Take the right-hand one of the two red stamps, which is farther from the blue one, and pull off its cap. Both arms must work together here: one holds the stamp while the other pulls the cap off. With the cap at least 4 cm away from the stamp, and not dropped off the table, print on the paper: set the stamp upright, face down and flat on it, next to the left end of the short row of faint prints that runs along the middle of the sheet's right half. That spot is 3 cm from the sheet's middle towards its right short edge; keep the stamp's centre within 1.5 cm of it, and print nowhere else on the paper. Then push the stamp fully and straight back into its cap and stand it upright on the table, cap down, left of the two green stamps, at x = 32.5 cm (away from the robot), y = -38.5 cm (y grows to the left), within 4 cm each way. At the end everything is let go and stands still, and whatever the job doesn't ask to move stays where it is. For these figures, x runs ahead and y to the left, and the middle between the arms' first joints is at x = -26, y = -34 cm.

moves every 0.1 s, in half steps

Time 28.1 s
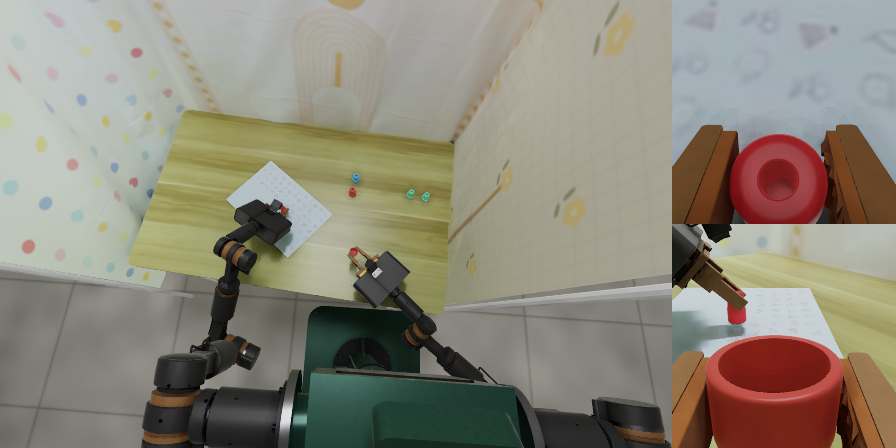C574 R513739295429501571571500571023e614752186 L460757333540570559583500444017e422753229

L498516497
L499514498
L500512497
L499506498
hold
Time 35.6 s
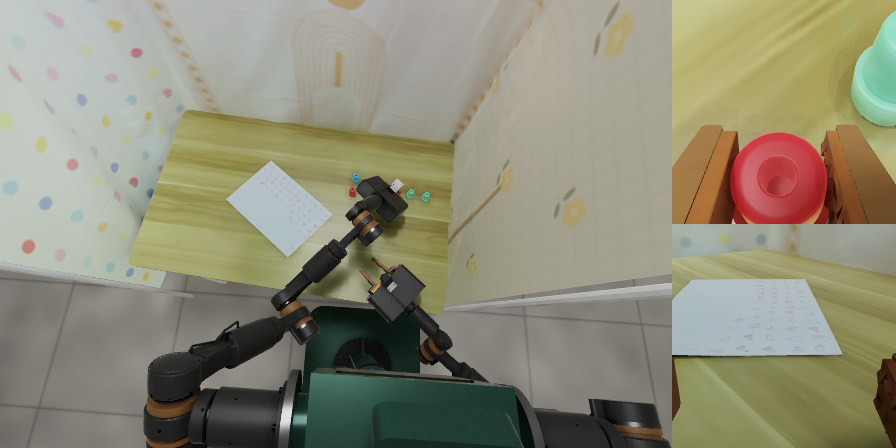C574 R523740286430501571571501570042e623751176 L551756348552570549568500427017e470733255

L500520500
L500510500
hold
hold
hold
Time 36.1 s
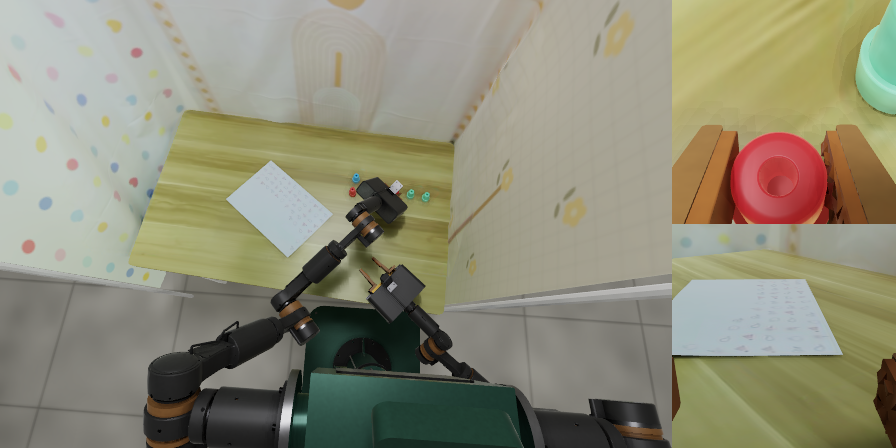C574 R523740286430501571571501570042e623751176 L551758348552570548568500427017e469734255

L500500500500500500520
L500500500500500500520
L500498500500500500513
hold
hold
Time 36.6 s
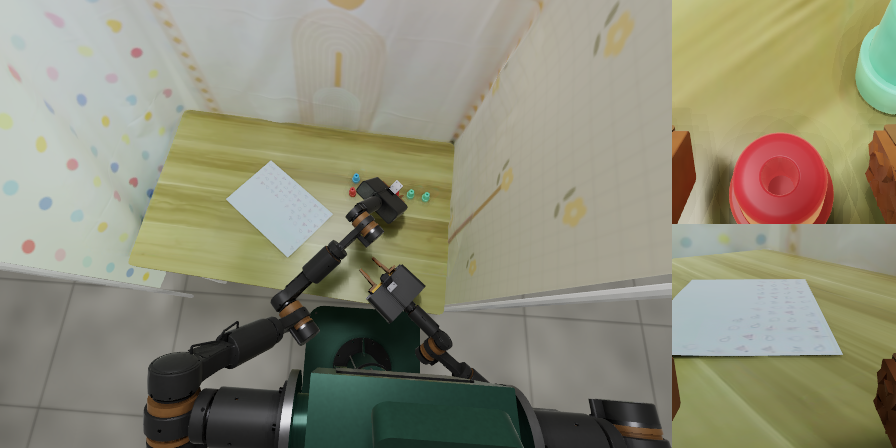C574 R523740286430501571571501570042e623751176 L551758348552570548568500427036e469734254

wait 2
L490484490
L478466481
L475458476
L472454473
L478462477
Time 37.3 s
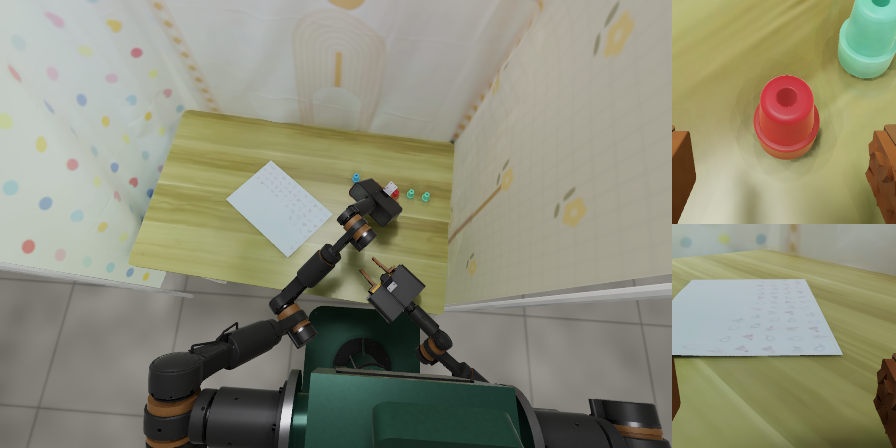C574 R523740286430501571571501570042e623751176 L545748343552570548568499427036e468736253

L482470483
L491484492
L499496498
hold
hold
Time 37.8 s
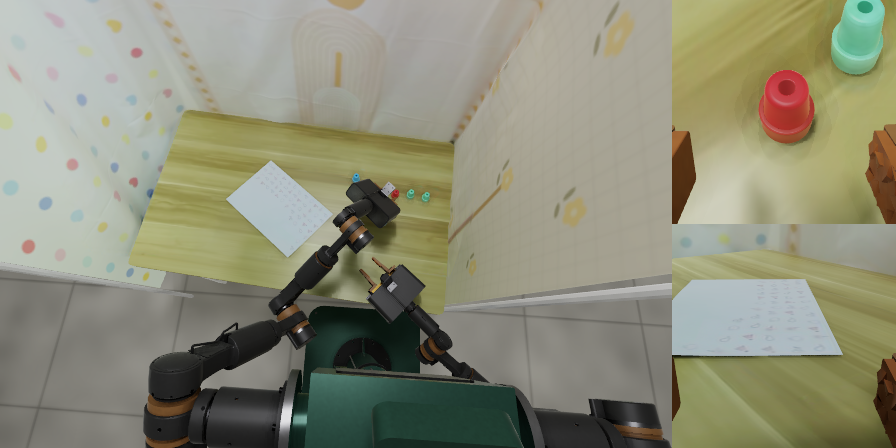C574 R523740286430501571571501570042e623751176 L543745341553570549568499427036e468736252

hold
hold
hold
hold
hold
